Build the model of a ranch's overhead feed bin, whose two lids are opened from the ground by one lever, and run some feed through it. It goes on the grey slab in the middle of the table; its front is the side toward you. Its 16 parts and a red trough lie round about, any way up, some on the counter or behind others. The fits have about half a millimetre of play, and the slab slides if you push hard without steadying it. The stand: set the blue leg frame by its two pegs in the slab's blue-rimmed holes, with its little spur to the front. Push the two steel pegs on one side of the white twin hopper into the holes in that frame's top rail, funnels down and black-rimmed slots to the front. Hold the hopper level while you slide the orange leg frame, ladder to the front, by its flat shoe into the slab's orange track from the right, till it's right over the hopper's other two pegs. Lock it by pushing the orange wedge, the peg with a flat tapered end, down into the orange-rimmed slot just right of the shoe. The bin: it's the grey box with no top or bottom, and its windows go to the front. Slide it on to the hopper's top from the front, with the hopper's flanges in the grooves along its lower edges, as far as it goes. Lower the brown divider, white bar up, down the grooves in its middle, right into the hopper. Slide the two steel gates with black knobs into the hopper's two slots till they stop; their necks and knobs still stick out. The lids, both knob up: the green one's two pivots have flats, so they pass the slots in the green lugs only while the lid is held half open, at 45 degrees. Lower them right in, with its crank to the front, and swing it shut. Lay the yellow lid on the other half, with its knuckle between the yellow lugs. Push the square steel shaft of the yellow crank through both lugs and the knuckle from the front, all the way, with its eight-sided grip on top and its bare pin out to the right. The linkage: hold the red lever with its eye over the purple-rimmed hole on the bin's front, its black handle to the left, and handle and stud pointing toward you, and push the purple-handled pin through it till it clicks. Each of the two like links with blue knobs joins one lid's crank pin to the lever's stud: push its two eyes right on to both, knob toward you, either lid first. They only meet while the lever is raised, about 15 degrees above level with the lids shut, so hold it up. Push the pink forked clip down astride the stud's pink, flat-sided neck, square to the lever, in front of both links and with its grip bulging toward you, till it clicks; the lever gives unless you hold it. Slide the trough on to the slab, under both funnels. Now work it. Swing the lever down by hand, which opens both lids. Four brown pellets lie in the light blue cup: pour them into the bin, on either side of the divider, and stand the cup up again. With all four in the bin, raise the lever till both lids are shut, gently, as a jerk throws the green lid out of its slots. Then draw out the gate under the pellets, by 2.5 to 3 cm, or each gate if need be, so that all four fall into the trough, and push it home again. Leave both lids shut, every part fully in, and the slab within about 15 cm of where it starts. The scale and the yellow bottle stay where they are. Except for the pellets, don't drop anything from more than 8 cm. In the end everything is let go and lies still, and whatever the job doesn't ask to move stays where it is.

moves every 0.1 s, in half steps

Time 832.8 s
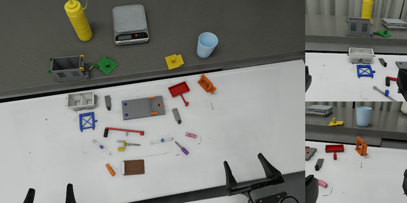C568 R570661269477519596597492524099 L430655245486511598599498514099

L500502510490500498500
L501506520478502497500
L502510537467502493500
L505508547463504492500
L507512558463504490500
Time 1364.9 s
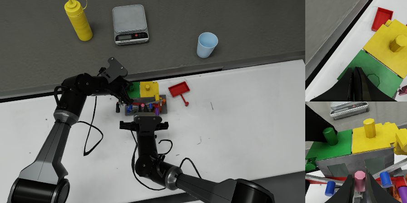C568 R490667312485535592597522508011 L480660330549577542566500425000

R498504500 L490528484491500505500
R498504500 L490528484491500503500
R498504500 L488528484491500503500
R498506500 L488528484491500505500
R498506498 L490528484491500505500
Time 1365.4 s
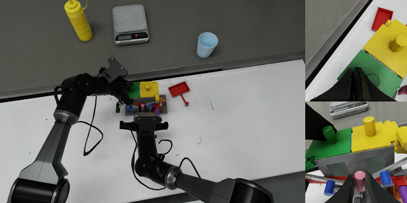C568 R490667312485535592597522508011 L480660330549577542566500425000

R498506498 L490528484491500503500
R498506498 L488528484491500503500
R498506498500498502490 L488528484491500505500
R496508497 L490528484491500505500
R496508497 L488528484491500503500
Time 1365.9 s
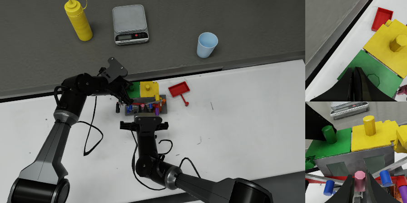C568 R490668312484534593597523508011 L480660330549577542566500425000

R496506499 L488528484491500503500
R496508499 L488528484491500505500
R496508499 L490528484491500505500
R496508499 L491528482491500503500
R496508501 L488528484491500503500
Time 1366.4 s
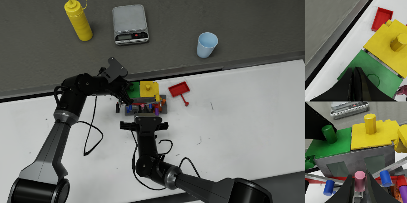C568 R490668312484534593597523508011 L480660330549577542566500425000

R496508501 L488528484491500505500
R498506500 L490528484491500505500
L490528484491500503500
R500498500 L488528484491500503500
R500500500 L488528484491500505500
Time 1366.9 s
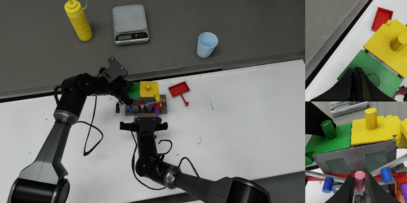C568 R490670312484535592597523509011 L480660330549577542566499425000

R500502500 L490528484491500505500
R500502498 L490528484491500503500
L488528484491500503500
L488528484491500505500
L488528484491500505500
L490528484491500503500
L490528484491500503500
L488528484491500505500
L488528484491500505500
L488528484491500503500
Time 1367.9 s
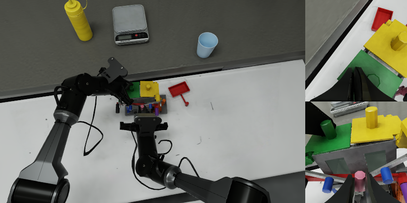C568 R490670312483535592597523509011 L480660330549577542566499425000

R498502498 L488528484491500503500
L488528484491500505500
R500504500 L491528482491502505500
R500504500 L490528484491500503500
R498504500 L488528484491500505500
R498504498 L488528484491500505500
R498504500 L488528484491500503500
R500504500 L488528484491500503500
R500504500 L488528484491500505500
R498504500 L490528484491502505500
L490528484491500503500
L488528484491500503500
L488528484491500505500
L490518488495500503500
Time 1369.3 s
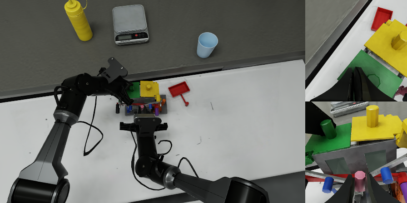C568 R490670312484534593597523508011 L480660330549577542566499425000

L491508491498500502500
L492488497502498500500
L494470501506498499500
L491448494506494501514
L486428486506490503509
L477414476511476508517
L473402469518468511511
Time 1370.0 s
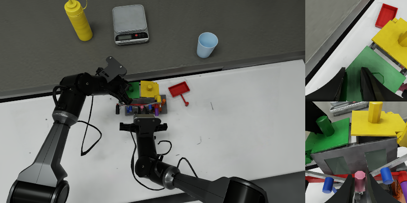C568 R489671312484535592597523508011 L477658329542580544571502429017

L471394469529462511520
L472396471533462509515
R500496500 L472400473539464506521
R500496500 L467402477544464505514
R500496500 L465402478548466502520
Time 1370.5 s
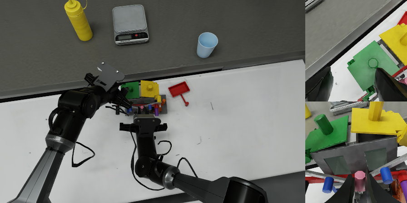C568 R489671312484535592597523508011 L473647323522575562585517450051

R500496500 L467400480551470500514
R500496500 L469408477553476496521
R500496500 L474416472553484496515
L482432463552492494520
L489442458548500491514
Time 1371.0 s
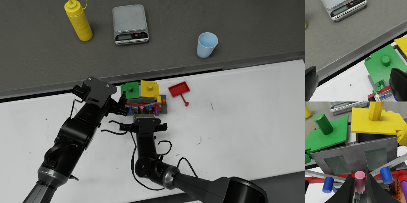C568 R489671312484535592597523508011 L467640316511559580592525470085

L495452453545508487516
L498460447541512484510
L501466443535518483505
L504470440529520480500
R502490500502502500490 L504476436524524479500
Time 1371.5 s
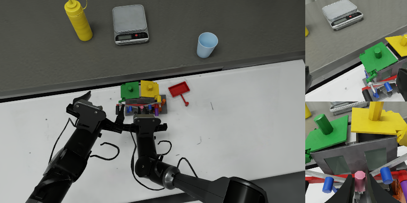C568 R489671312484535592597523508011 L465640306520543588593519470098

R502482498 L503482432518526477500
R502484498502502498514 L506490424510528475500
R502486500502502498508 L512502415502532474500
R503484492502502500505 L510510412496528477500
R504478486 L506514414491522480500
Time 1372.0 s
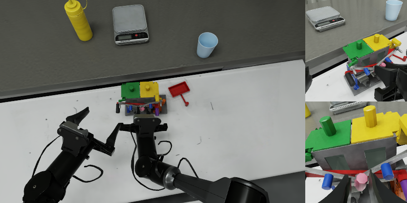C568 R489670311484536592597523508019 L465641292539535585590505457098

R508472475 L504508440494514489500
R514470466502502500500 L503504466495508493500
R531474448503500496500 L500502486
R545480436503498494500 L497502491
R540486454505500495500 L497500493
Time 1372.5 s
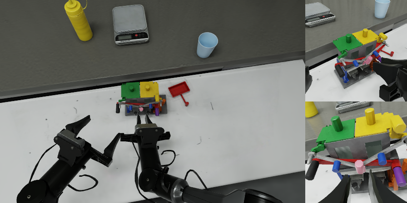C568 R491666301480537591597523512019 L466641286544536582588500452098

R553502482507498493507 L497500493
R573514502508496491507 L497502493
R567514509508496491500 L499502496
R566520517508494491505
R570526521508492491500
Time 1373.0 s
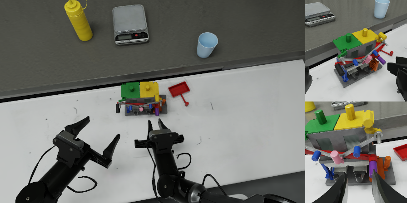C568 R503669299476536590597517519028 L466641286545536582588500452098

R564524520506494491500
R565526525506492491500
R571528527508490491500
R557522523507494493500
R555520525507494493508
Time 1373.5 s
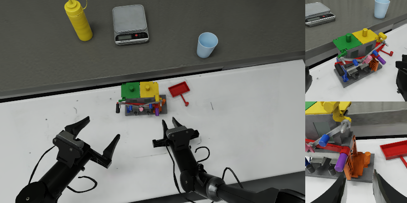C568 R514675303470538588595511528031 L466641286545536582588500452098

R558520530507494493508
R567526539507494493509
R566526543507494493505
R563528549507494495507
R562532553507494493505
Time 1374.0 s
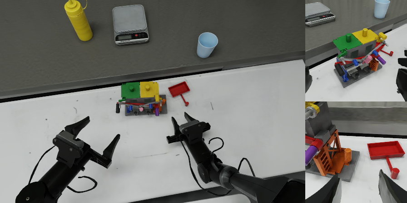C568 R525681309464539585593505537043 L466641286545536582588500452098

R544522540507498497500
R541516537508500499500
R540514539508502501500
R546514542508504501500
R537510534508504503500
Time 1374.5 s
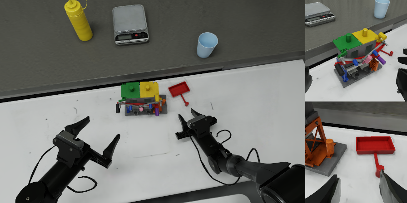C568 R532687314461542582590501543044 L466641286545536582588500452098

R531502531509504506500
R527498531509506506500
R526496530509508506500
R524496530509508506500
R523494532511508508500
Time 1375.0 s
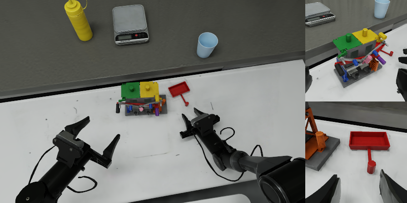C568 R536690316460543581589499545044 L466641286545536582588500452098

R523490534511508508500
R521490534511508508500
R518486529511510510500
R514486527511510510500
R512482524511510510500
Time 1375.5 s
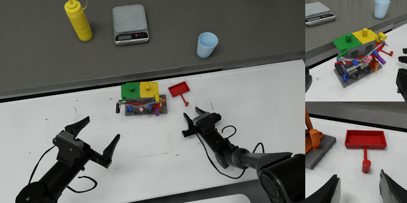C568 R537691317459543580589499546044 L466641286545536582588500452098

R512482524511510510500
R510482524511512510500
R510482524511512510500
R509484520509510508500
R508488513505506505500
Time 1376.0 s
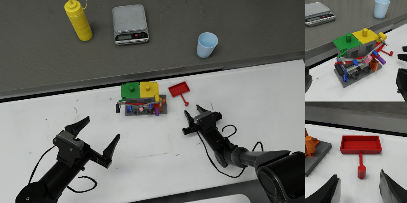C568 R538689320460539583590500543045 L466641286545536582588500452098

R505492507
R503496505
hold
hold
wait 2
R494508509500500500489
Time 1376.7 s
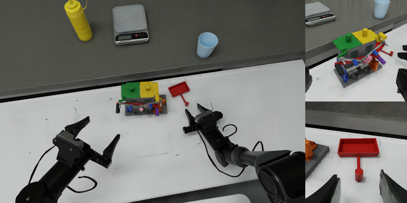C568 R539689320461538584591500542045 L466641286545536582588500452098

R487516520500500500489
R483522528500500500493
R481520527
R485514516
R486510514
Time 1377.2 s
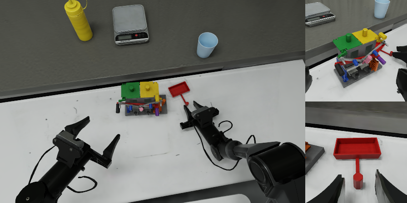C568 R537693325462538584591501541034 L466641286545536582588500452098

R486508512
R486508514
R489504506
R489504506
R489504508
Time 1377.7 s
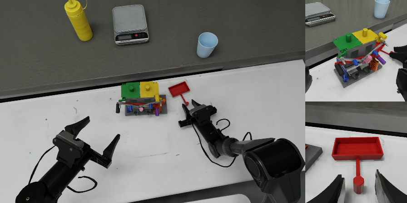C568 R536695328462538584591501541034 L466641286545536582588500452098

R489504508
R489502506
R489502504
R491500503
R492498501
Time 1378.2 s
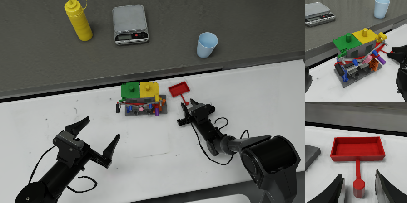C568 R535697330462538584591501541034 L466641286545536582588500452098

R492496499
R492496497
R494496497
R494496497
R494496497
R496496499
R498496500
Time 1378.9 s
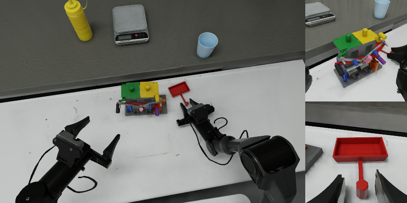C568 R534697330461538584591501542034 L466641286545536582588500452098

hold
hold
R500498500500500500466
R500498500500500500466
R500498500500500500481
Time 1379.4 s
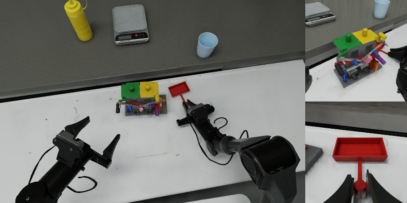C568 R534696330461538584591501542012 L466641286545536582588500452098

R500498500500500500489
R500498500502500500489
R500498500502500500489
hold
hold
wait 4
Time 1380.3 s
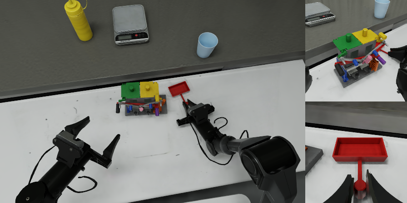C568 R534696330461538584591500542012 L466641286545536582588500452098

hold
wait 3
R500492498
R500484498
R503470492
R506462487
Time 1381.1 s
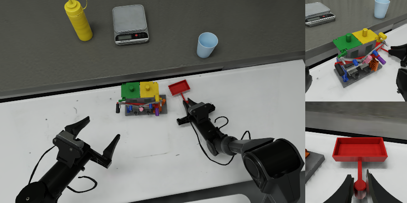C568 R534692330461536585591500542012 L466641286545536582588500452098

R514464462496502499490
R520470438496504499490
R521480432496504499490
R524482429496506497490
R524478427498506500490
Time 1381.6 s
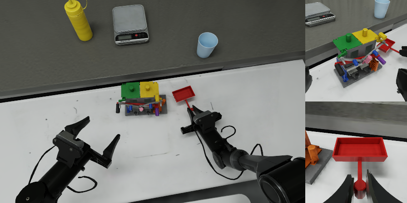C568 R537685317463538585592501540012 L466641286545536582588500452098

R524474423498508500490
R529476422498510500490
R531480422498510498490
R532488428496508497490
R535492433496510497490
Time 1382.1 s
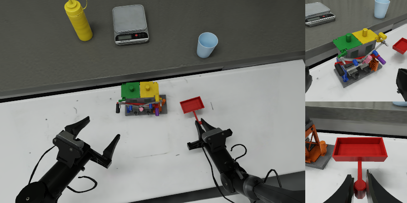C568 R543677302468535588594501534012 L466641286545536582588500452098

R537494435494510497490
R520506451492510497490
R503518468490510496490
R466524484492510499490
R440524492494508499490
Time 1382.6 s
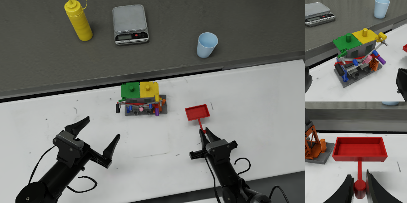C568 R544675294474535590596503527012 L466641286545536582588500452098

R419522499498508502490
R411522500498508500490
R415524499498508500490
R416526495498508498490
R414530490496506497490
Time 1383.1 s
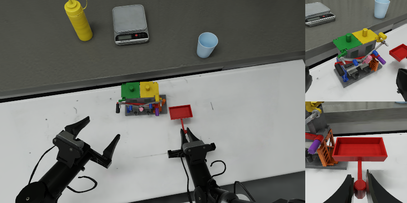C568 R527676294479534592598507519012 L466641286545536582588500452098

R411530488496506497490
R433526491
R431528489499502496490
R425530488499502496490
R409532485499502496490
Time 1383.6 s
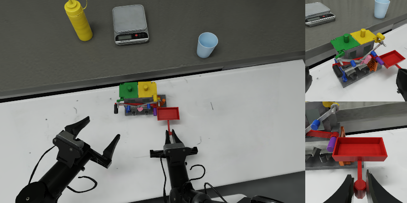C568 R515679293488533593599509510012 L466641286545536582588500452098

R423530486497496493490
R414536480495492491490
R404542477493488491490
R395544473493486491490
R411540474493482491490
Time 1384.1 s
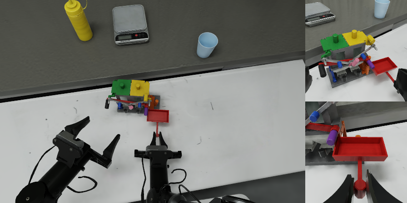C568 R503682291496534594600509501012 L466641286545536582588500452098

R423538476494482489490
R429540476494482489490
R431542477494482487490
R438536480496480489490
R444530485496480489490
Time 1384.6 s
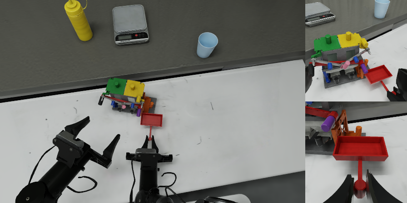C568 R498687289499536593600505499012 L466641286545536582588500452098

R447526489497480491490
R449524492497480491490
R452522496499480494490
R455520501499480496490
R459518506499480496490
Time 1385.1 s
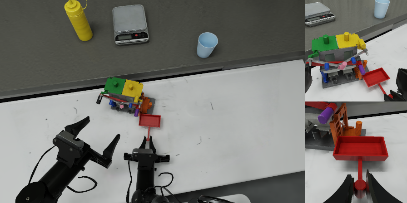C568 R496690289501537593600502498012 L466641286545536582588500452098

R460516510498480498490
R459512506498478498490
R457510503498478498490
R458508499498478498490
R458508499498478498490
R458508499498478498490
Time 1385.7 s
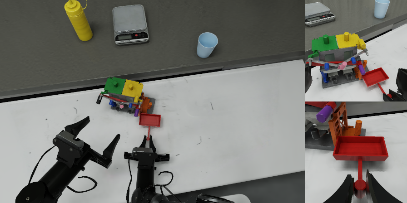C568 R496691290501537593600502498012 L466641286545536582588500452098

R458508497498478498490
R460508496498480498490
R468508497498484498490
R479506495498490500490
R486506496498492500490
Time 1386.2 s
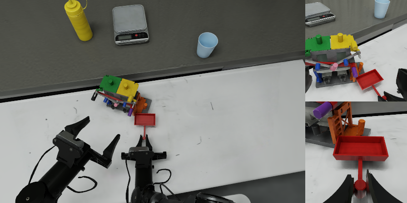C568 R492692291494538592600501506012 L466641286545536582588500452098

R492502497
R496498497
hold
hold
hold
R512496500 L503512505502500500492
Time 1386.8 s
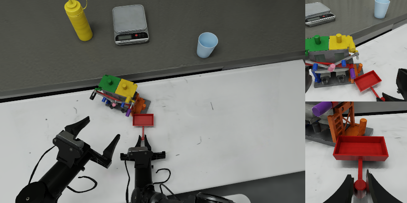C568 R491693291492538592600501508012 L466641286545536582588500452097

R522494502 L509526509500500500492
R536492502 L510540516500498500486
R548486506 L515548519500498500490
R573480514504504503490 L516550517500498502485
R592476519504506503490 L516546517500498502489
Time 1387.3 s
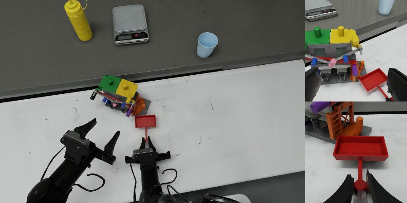C568 R496692289487539591599499515012 L466649288542536583590499455074

R587478524504508503490 L516534513502500500495
R591478527503506505490 L518530511502502500490
R597478528506504503490 L520528511504502499490
R605478529506504503490 L524528512504504499495
R607478529506504503490 L526530514507502497489
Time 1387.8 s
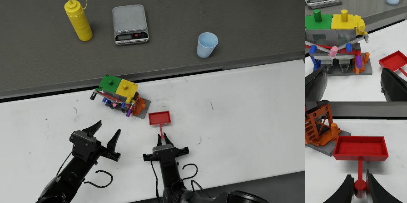C568 R511688292482539590598499520012 L467659291538540584591499459059

R609478528505504505490 L530530517509502497489
R603480525503504505490 L530528517511502498495
R605480525504504503490 L530534527511500498489
R607482525504502503490 L531542533513498496490
R594484521506504503490 L529532531515500496495
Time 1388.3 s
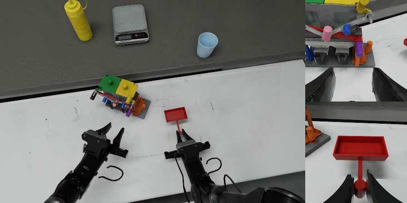C568 R526685295476539589596499526012 L470671294534543583593498463041

R586486520506506503490 L528530539516498499490
R582484519506508503490 L529530545518498499490
R584484521505508505490 L531528549518498499495
R566488517503510505490 L526502539520500499500
R560490516503512505490 L525492534521502497500
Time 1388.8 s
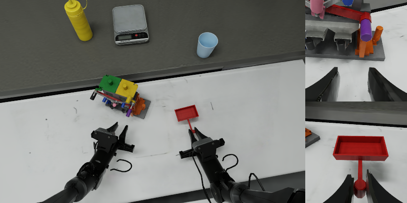C568 R537683296471539587595499532012 L472686300529545584595498469032

R560490516504512503490 L525490532521504497500
R564490516504514503490 L525490532521504497500
R558492515503512505490 L526486530521504497500
R552494514503514505490 L524478528521504497500
R548494514503514505490 L523468522521506497500
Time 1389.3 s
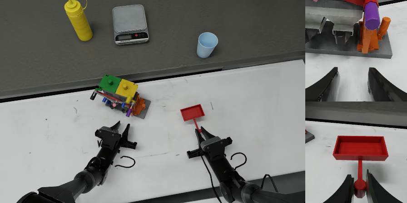C568 R543682297469539587594498534012 L473693303527546585596498471032

R548492514503514505490 L521460518521506497500
R548492516503516505490 L522454516521508497500
R546492515503516507490 L522452516521508497500
R546492515503516507490 L522454514521508497500
R542494515501516506490 L520454513521508497500
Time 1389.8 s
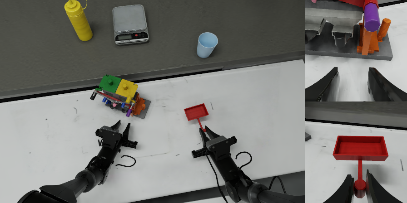C568 R547681297468539587594498535012 L473692304527544586596499471032

R536496514501516504490 L518458511519508497500
R532496513501516504490 L513468508512506498500
R530496513503518507490 L510478504508504499500
R530496513503518507490 L504486503
R530496513503518507490 L502494502
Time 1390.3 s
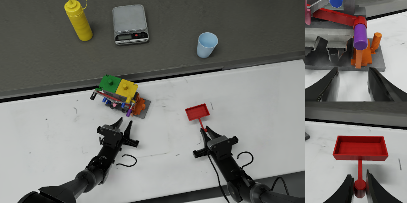C568 R548681297469539587594499534012 L475688305530538587595500467032

R526496512503516505490
R521498509502512502490
R511502506502506502490
R506502503
hold
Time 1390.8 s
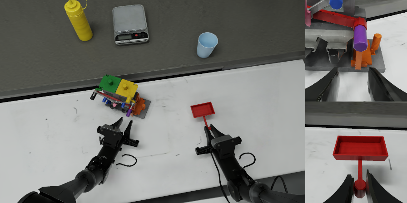C568 R551680299474537589596501528012 L475688306530538588595500467032

hold
R496500497
hold
hold
hold
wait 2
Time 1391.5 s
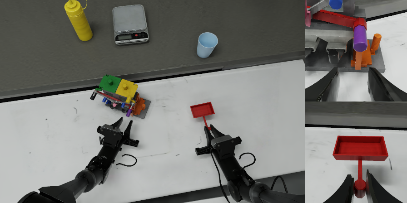C568 R551681299474537589596500528012 L475688306530538588595500467032

hold
L502504511500498500492
L507508521500498500492
L508514528
L508522528
L503522517
